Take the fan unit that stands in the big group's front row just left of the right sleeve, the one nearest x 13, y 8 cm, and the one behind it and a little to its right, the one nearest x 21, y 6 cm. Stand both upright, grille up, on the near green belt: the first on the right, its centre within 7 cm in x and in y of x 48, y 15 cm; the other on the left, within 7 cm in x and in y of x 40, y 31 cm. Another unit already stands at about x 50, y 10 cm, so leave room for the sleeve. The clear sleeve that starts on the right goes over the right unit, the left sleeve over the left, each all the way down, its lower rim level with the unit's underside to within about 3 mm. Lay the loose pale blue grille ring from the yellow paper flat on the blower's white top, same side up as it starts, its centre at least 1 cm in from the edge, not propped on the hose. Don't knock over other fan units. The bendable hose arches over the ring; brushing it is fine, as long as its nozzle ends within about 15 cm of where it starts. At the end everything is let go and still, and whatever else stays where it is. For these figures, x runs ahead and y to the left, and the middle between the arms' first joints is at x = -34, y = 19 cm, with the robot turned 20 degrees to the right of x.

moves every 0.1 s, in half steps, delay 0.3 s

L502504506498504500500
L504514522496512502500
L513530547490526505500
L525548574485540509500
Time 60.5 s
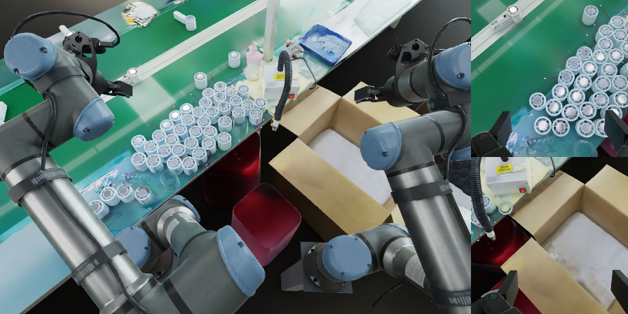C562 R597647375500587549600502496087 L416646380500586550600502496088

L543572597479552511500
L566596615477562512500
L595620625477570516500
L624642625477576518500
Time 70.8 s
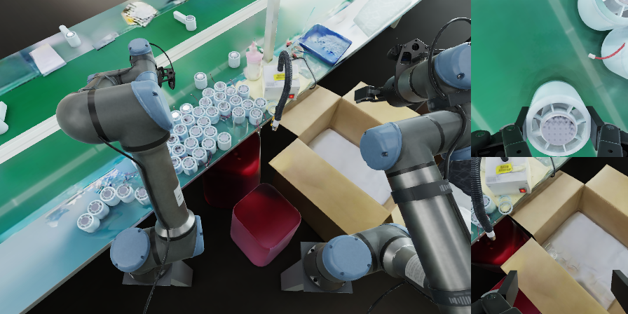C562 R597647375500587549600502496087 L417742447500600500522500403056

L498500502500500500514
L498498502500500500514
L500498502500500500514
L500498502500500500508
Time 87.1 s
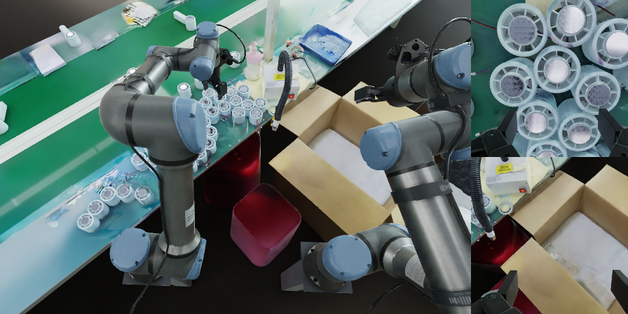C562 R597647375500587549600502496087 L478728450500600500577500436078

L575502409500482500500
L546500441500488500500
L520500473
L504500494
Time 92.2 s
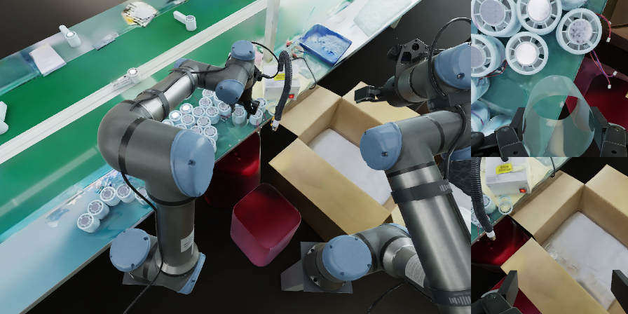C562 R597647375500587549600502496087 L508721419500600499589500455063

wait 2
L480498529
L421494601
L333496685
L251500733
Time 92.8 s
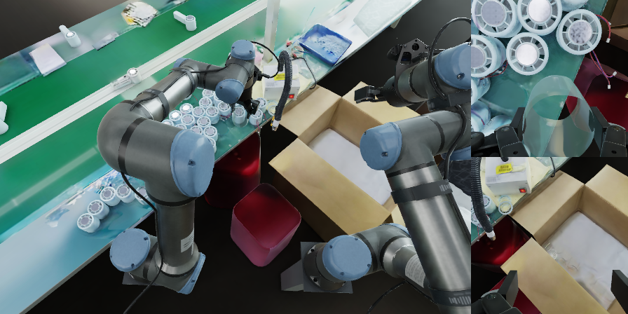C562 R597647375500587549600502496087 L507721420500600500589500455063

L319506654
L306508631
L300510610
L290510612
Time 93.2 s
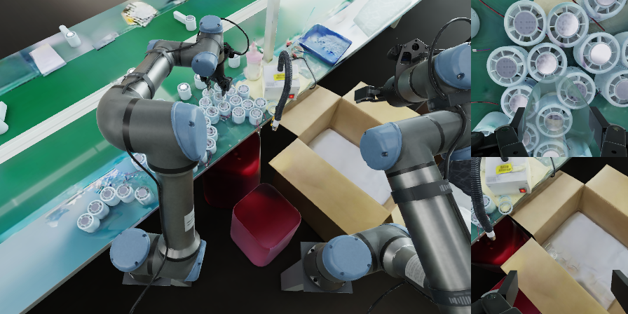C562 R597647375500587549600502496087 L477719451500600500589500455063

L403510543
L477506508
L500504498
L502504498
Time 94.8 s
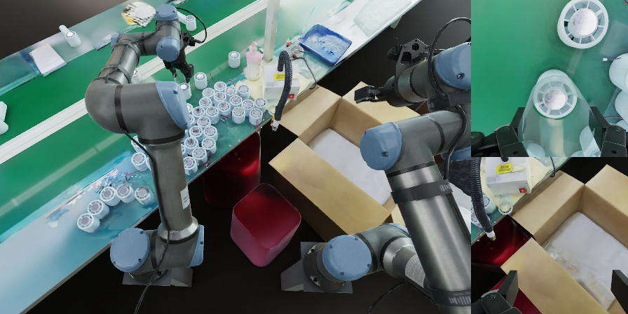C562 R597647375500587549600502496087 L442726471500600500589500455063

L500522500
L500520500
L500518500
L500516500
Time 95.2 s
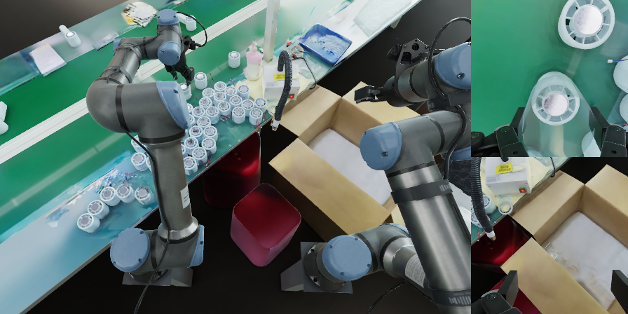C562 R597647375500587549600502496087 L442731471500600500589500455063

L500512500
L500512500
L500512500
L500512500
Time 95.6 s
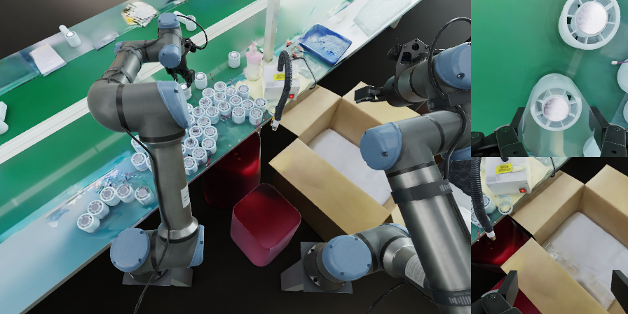C562 R597647375500587549600502496087 L442734471500600500589500455063

L500510500
L500510500
L500510500
L500508500
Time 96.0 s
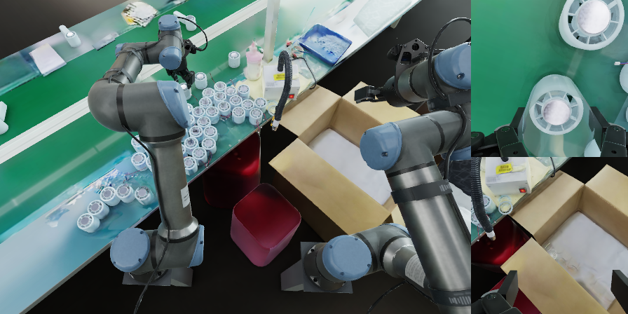C562 R597647375500587549600502496087 L442735471500600500589500455063

L500508500
L500508500
L500508500
L500506500
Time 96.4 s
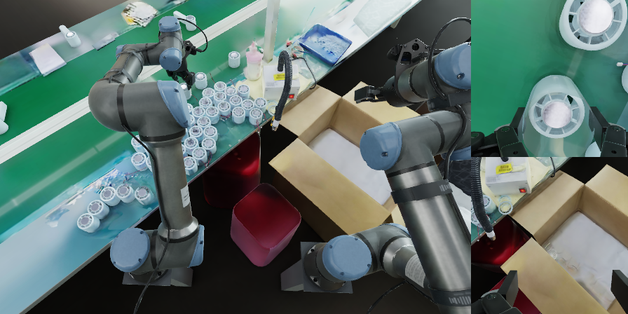C562 R597647375500587549600502496087 L442737471500600500589500455063

L500506500
L500506500
L500508500
L500508500
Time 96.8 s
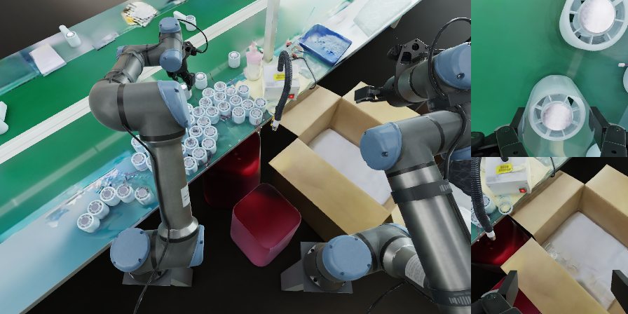C562 R597647375500587549600502496087 L442738471500600500589500455063

L500508500
L500506500
L500504500
hold
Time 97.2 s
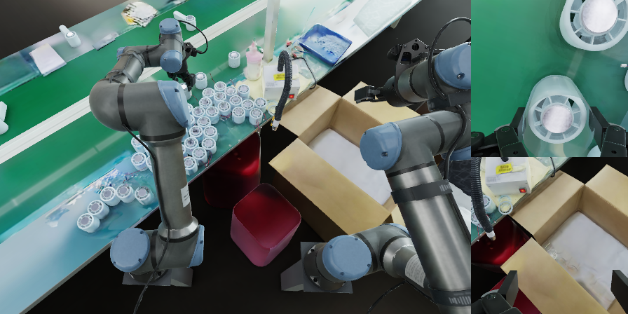C562 R597647375500587549600502496087 L442739471500600500589500455063

hold
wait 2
L500502500500500500515
L500502500500500500515
L500500500500500500515
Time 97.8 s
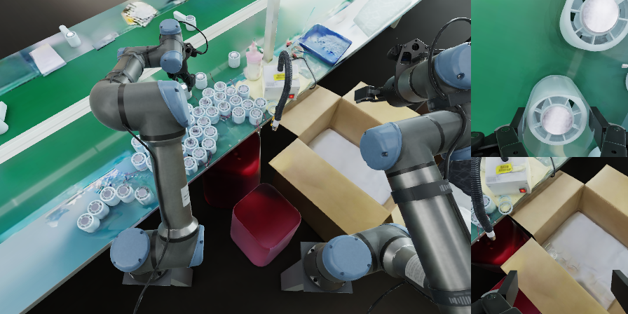C562 R597647375500587549600502496087 L442739471500600500589500455063

L500500500500500500509
hold
hold
hold
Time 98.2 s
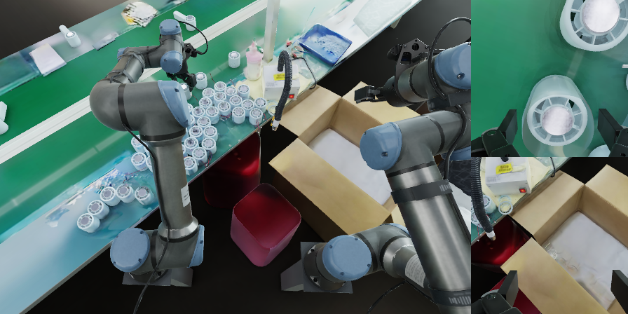C562 R597647375500587549600502496087 L442740471500600500589500455078

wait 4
L500488500
L500476500
L500464500
L500460502
L500470502
L500470504
L500468502
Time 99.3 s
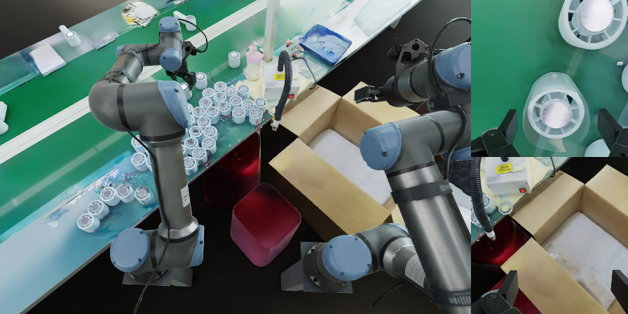C562 R597647375500587549600502496087 L442736470500600499589500455077

L500460502
L500460502
L500470504
L500482502
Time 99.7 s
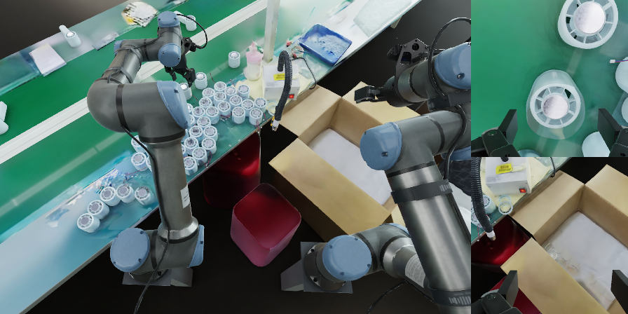C562 R597647375500587549600502496087 L442732470500600499589500455077

L500492502
L500494502
L500496502
L500496502
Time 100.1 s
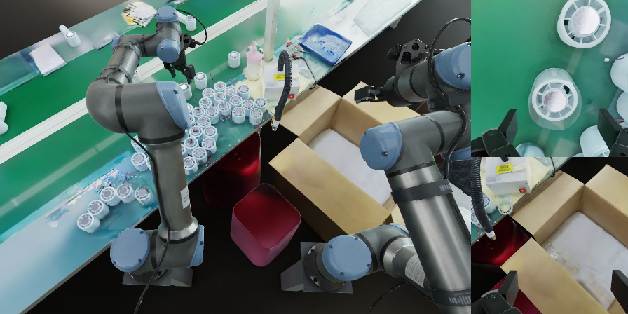C562 R597647375500587549600502496087 L442728470500600499589500455077

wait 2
L498494494
L492484475
L484470447
L476456418
L472448392
L471444366
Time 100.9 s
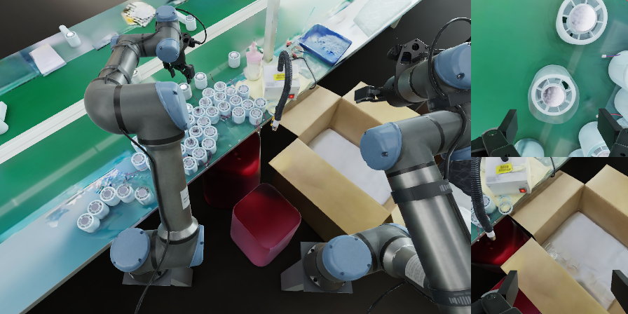C562 R597647375500587549600502496087 L441725468500600500589500455077

L471448342
L476456322
L481470308
L488486299
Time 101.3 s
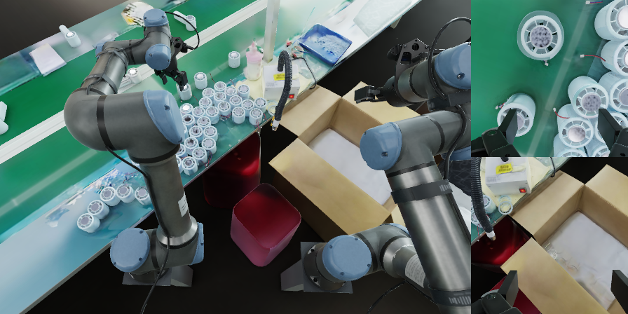C562 R597647375500587549600502496087 L437717451500600500589500455077

L494502295
L502520296
L510536306
L515550321
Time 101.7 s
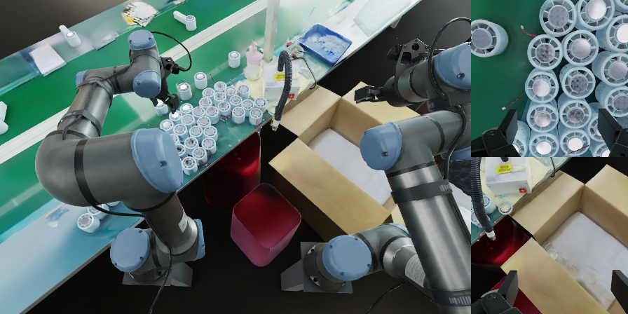C562 R597647375500587549600502496087 L434711412500600500589500455077

L515558341
L516560363
L516556389
L514546419
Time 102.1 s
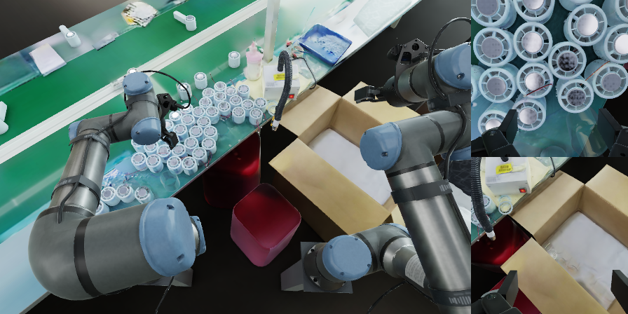C562 R597647375500587549600502496087 L436717377500600500589500455077

L509530451
L504514478
L500504494
hold
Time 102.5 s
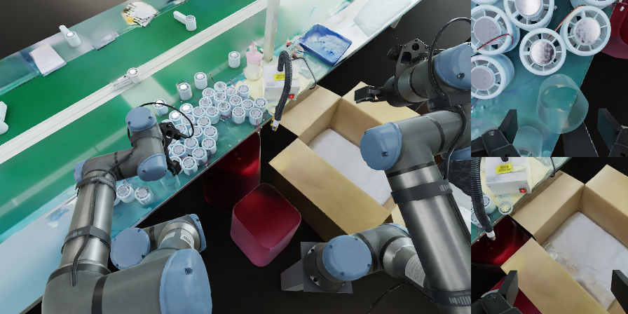C562 R597647375500587549600502496087 L438726358500600500589500455077

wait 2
L500514498
L500526496
L500534496
L500532496
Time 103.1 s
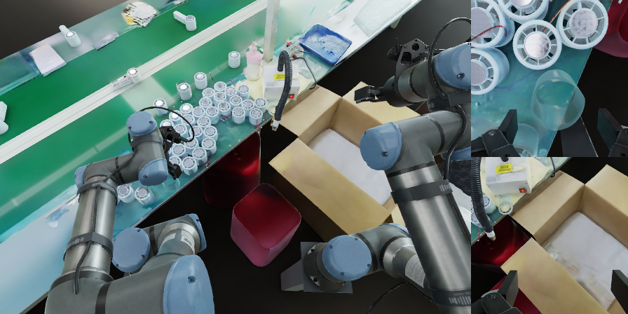C562 R597647375500587549600502496087 L439727356500600500589500455077

L500522498
L500524500
L500526500
L500534500
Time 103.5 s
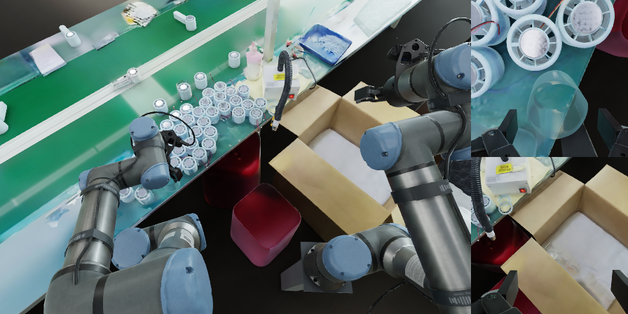C562 R597647375500587549600502496087 L439733355500600500589500455077

L500526500
L500524500
L500520500
L500514500
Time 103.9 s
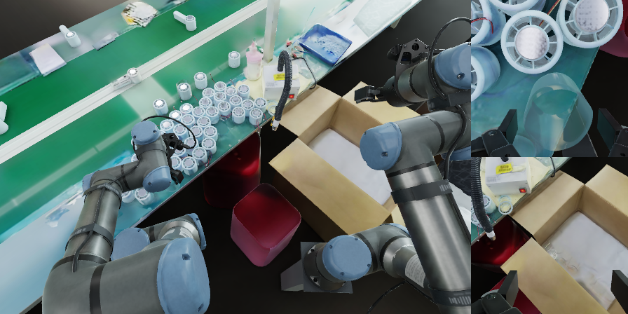C562 R597647375500587549600502496087 L439738355500600500589500455077

L500506500
L500500500500500500460
L500500500500500500460
L500500500500500500460
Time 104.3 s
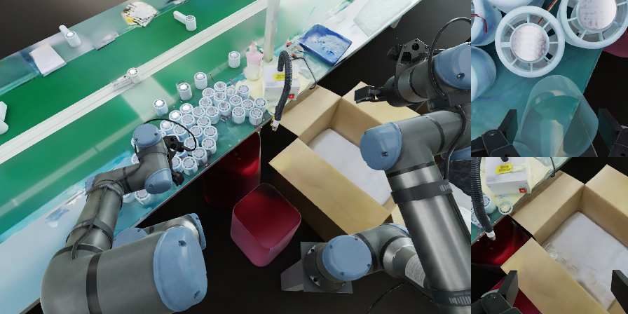C562 R597647375500587549600502496087 L439741355500600500589500455077

L500500500500500500460
L500500500500500500460
L500500500500500500460
L500500500500500500460
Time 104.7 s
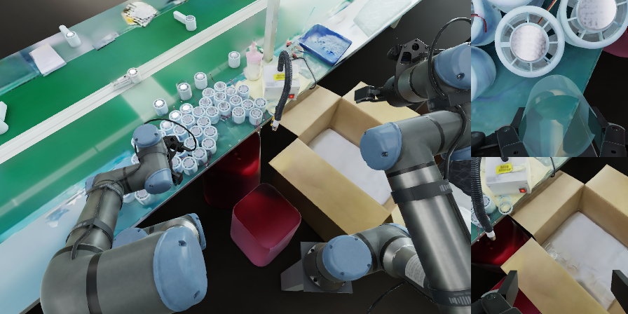C562 R597647375500587549600502496087 L439741355500600500589500455062

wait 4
L500488500
L500476500
L500466502
L500470502
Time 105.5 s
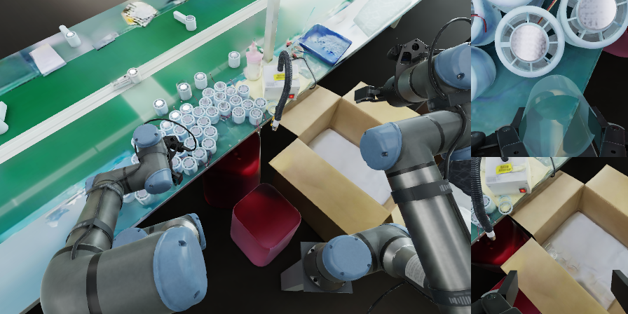C562 R597647375500587549600502496087 L439741355500600500589500455062

L500470502
L500470500
L500466502
L500466502
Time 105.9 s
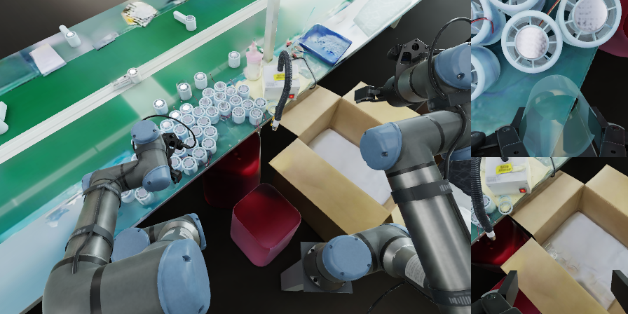C562 R597647375500587549600502496087 L439736355500600500589500455062

L500466502
L500466502
L500474502
L500474502
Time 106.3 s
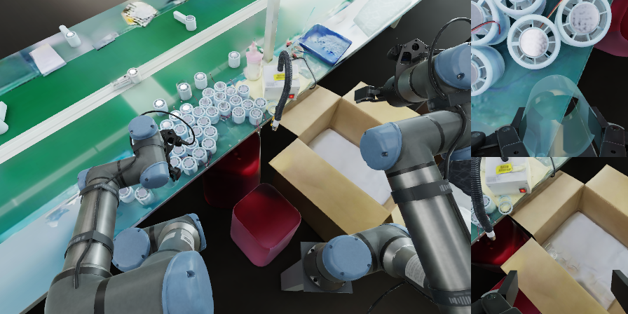C562 R597647375500587549600502496087 L439730355500600500589500455062

L500472500
L500466500
L500470500
L500482502
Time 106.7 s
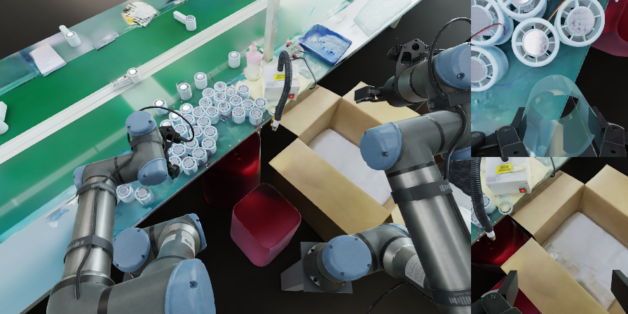C562 R597647375500587549600502496087 L439725355500600500589500455062

L500492502
hold
hold
L497494510
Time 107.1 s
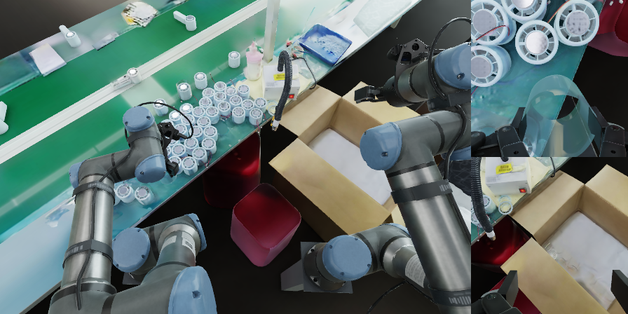C562 R597647375500587549600502496087 L439721355500600500589500455062

L490482531
L481466567
L471454604
L464452638
L456456665
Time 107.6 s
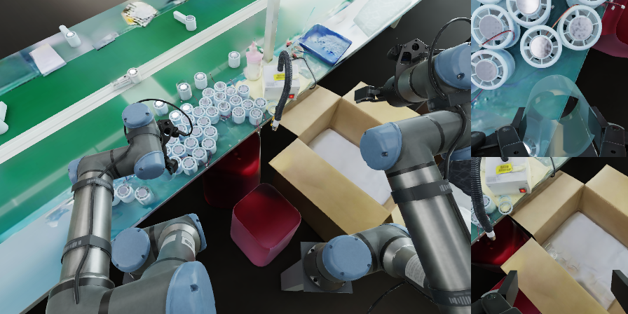C562 R597647375500587549600502496087 L438719359500600500589500455062

L453468687
L452484697
L454504703
L456522699
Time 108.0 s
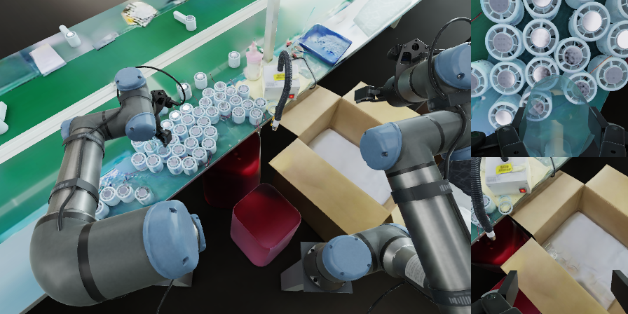C562 R597647375500587549600502496087 L431711385500600500589500455062

L461540686
L468550664
L474552637
L483546601
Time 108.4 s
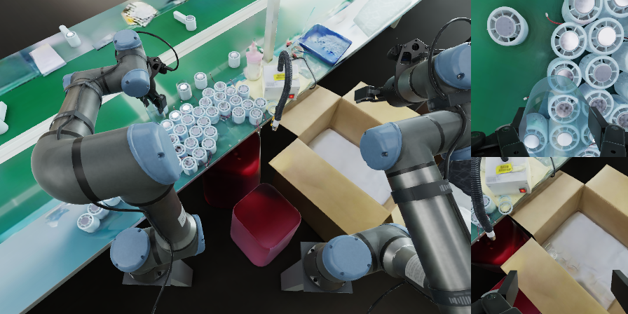C562 R597647375500587549600502496087 L422711421500600500589500455062

L490530561
L496514528
L499504508
hold
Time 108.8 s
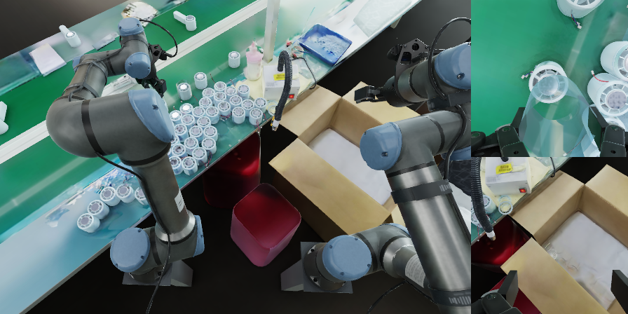C562 R597647375500587549600502496087 L418720445500600500589500455062

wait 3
L498512500
L498522500
L498528498
L498524498
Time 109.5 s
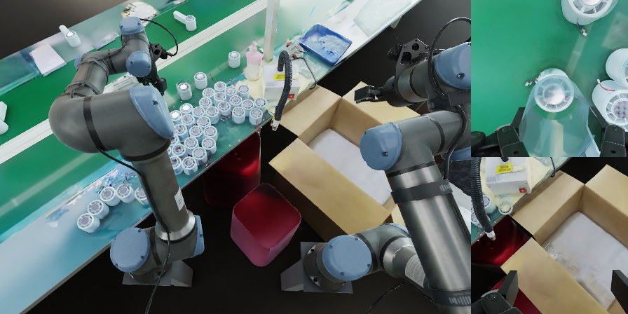C562 R597647375500587549600502496087 L417721447500600500589500455062

L498524498
L498524500
L498526500
L498526500
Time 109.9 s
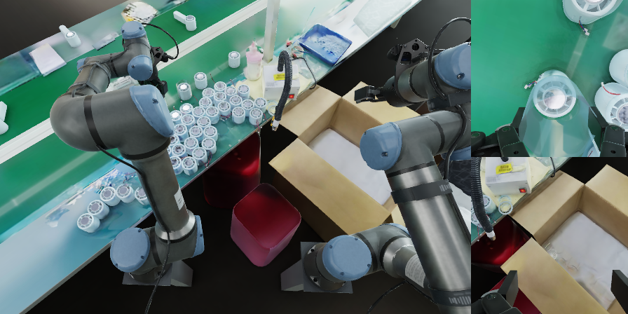C562 R597647375500587549600502496087 L417725447500600500589500455062

L498526498
L498522498
L498520498
L498518498
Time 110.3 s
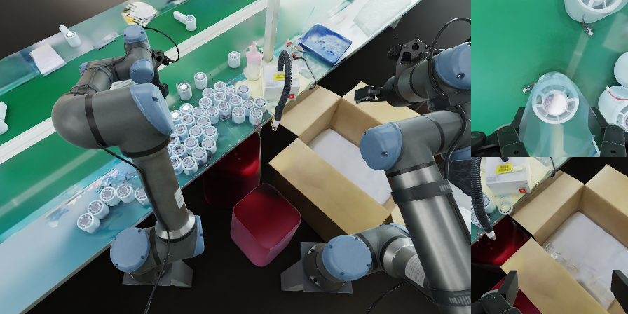C562 R597647375500587549600502496087 L417730447500600500589500455062

L498518498
L498514498
L498512498
L498512498
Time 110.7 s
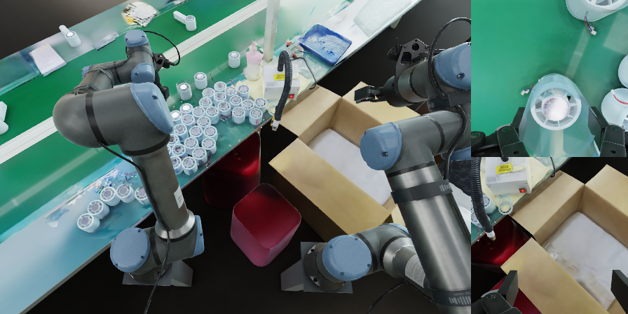C562 R597647375500587549600502496087 L417733447500600500589500455062

L498512500
L500512500
L500510498
L500508498
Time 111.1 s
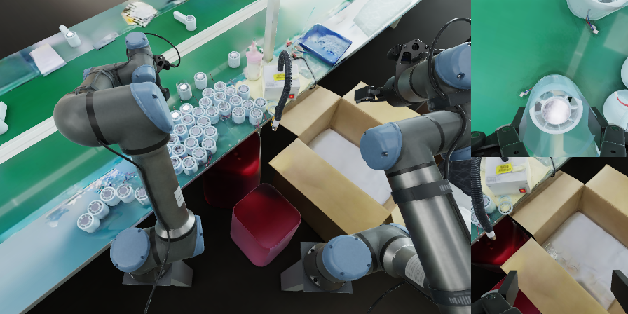C562 R597647375500587549600502496087 L417735447500600500589500455062

L500508498
L498508500
L498508498
L500508498
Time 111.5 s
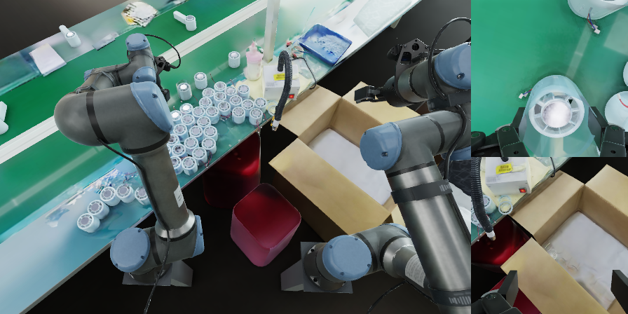C562 R597647375500587549600502496087 L417737447500600500589500455062

L500506498
L500506500
L500508498
L500508498
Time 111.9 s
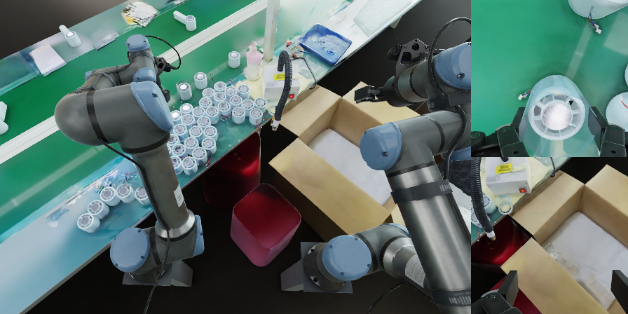C562 R597647375500587549600502496087 L417738447500600500589500455062

L500508498
L498506500
L498508498
L500506498
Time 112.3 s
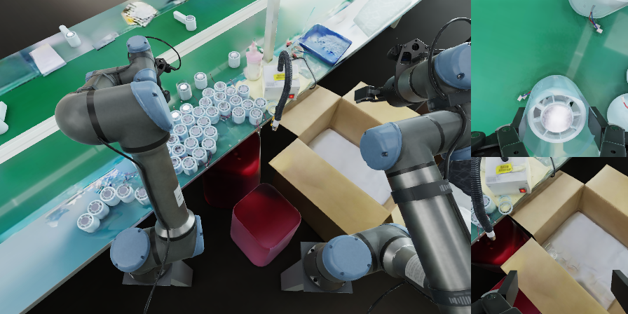C562 R597647375500587549600502496087 L417739447500600500589500455062

L500504498
hold
hold
hold
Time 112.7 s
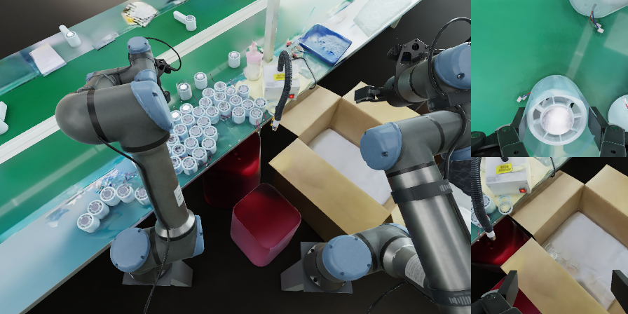C562 R597647375500587549600502496087 L417740447500600500589500455062

L500500500500500500526
L500500500500500500526
L500500500500500500526
L500500500500500500519
L500500500500500500507
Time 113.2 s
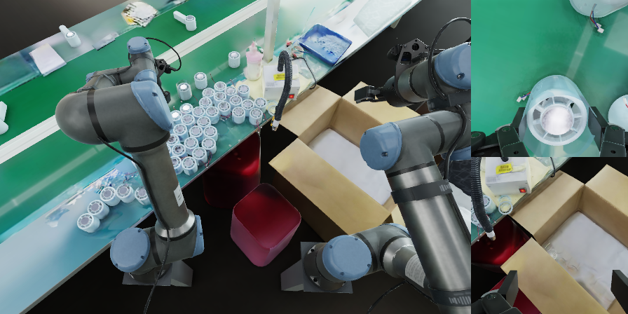C562 R597647375500587549600502496087 L417740447500600500589500455065

hold
hold
hold
hold
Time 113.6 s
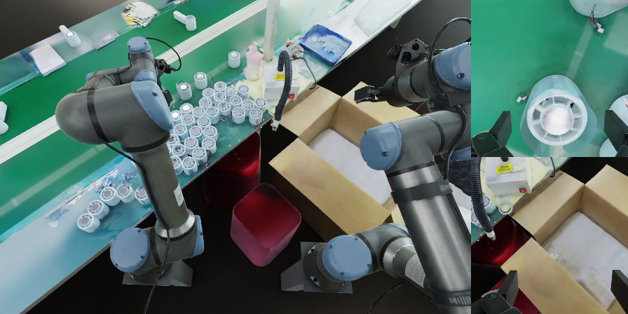C562 R597647375500587549600502496087 L417740447500600500589500455087

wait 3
L500488500
L500476500
L498466500
L498462502
L498462502
L500462502
L500462502
L500462502
